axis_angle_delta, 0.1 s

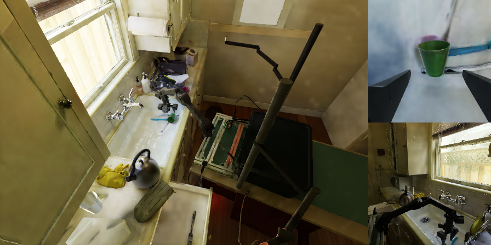R 432 -195 108, -17 -12 -98, 96 19 -19, 86. Camera -196 826 1250, 29 -61 -73, -90 -43 0

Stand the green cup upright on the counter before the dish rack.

position: -0.1 0.3 -0.7; rotation: 0.08 0.62 0.78 2.7; gripper: 8.6
